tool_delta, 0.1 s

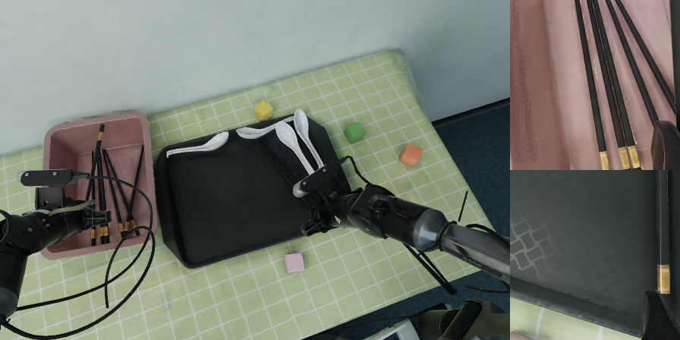R 140 704 198, -18 95 26, 82 0 58, 24. L -329 644 190, -1 86 50, 100 0 1, 4. Camera 758, 0 92 39, 100 0 0

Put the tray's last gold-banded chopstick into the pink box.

R525502526500501500499 L488501518499493500496
